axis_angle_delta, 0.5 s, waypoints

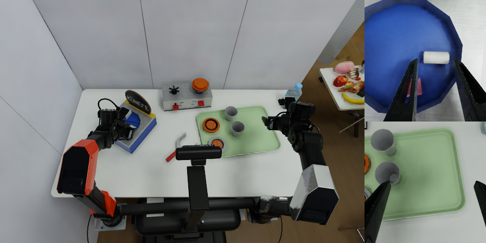R 300 -352 227, 76 0 -65, 0 -100 0, 88. L 340 260 90, 61 -31 -73, -44 -90 1, 38. Camera -169 40 955, 53 -2 -85, -1 -100 1

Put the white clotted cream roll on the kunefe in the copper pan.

right position: 0.0 0.0 0.0; gripper: 8.9
left position: 0.2 -0.1 0.4; rotation: 0.09 -0.95 0.29 1.4; gripper: 3.8
